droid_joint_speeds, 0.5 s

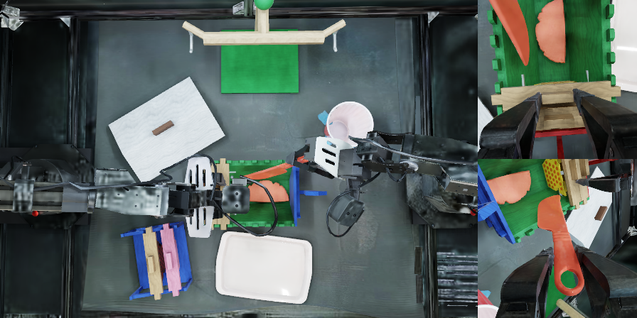R joints -13 -21 40 21 30 -105, 46 -92 191, -4 68 -73, 22 72 66, 21. L joints -3 -1 26 2 38 -5, -18 54 111, 0 -43 -90, -100 0 0, 33. Camera 5 0 900, 7 2 -100, -1 -100 -2

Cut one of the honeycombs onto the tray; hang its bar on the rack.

[-0.12, 0.02, 0.18, 0.63, -0.14, -0.55, 1.00, 0.00, 0.00, 0.00, 0.00, 0.00, 0.00, 1.00]
